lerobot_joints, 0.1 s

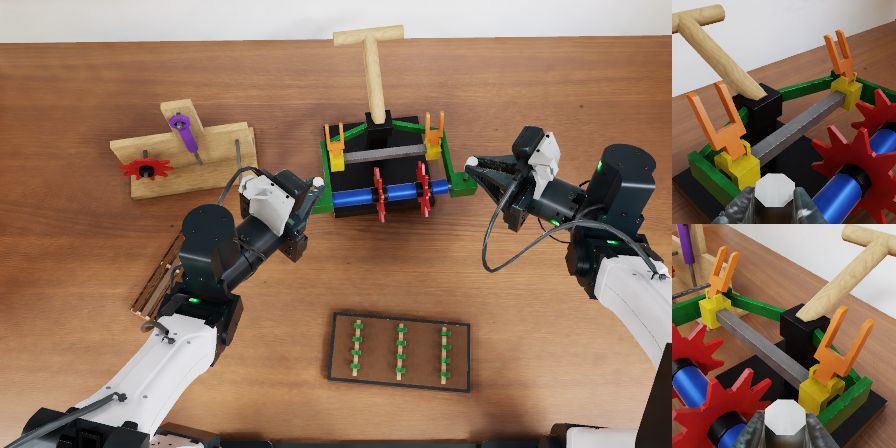R joints -6 89 41 24 -58 -20, 385 -142 192, 57 80 -21, 82 -58 1, 13. L joints -13 77 27 37 27 7, 354 85 191, 74 -65 -19, -66 -75 -1, 13. Camera 25 41 881, 37 2 -93, 0 -100 -2
{"right_j1.pos": -6.3, "right_j2.pos": 88.6, "right_j3.pos": 41.3, "right_j4.pos": 23.7, "right_j5.pos": -58.2, "right_j6.pos": -20.2, "right_grip.pos": 14, "left_j1.pos": -12.7, "left_j2.pos": 76.8, "left_j3.pos": 27.3, "left_j4.pos": 36.7, "left_j5.pos": 27.4, "left_j6.pos": 6.6, "left_grip.pos": 14}

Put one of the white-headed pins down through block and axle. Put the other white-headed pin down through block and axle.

{"right_j1.pos": -6.7, "right_j2.pos": 90.2, "right_j3.pos": 40.5, "right_j4.pos": 25.3, "right_j5.pos": -58.3, "right_j6.pos": -20.6, "right_grip.pos": 0, "left_j1.pos": -12.7, "left_j2.pos": 76.8, "left_j3.pos": 27.3, "left_j4.pos": 36.7, "left_j5.pos": 27.3, "left_j6.pos": 6.6, "left_grip.pos": 0}
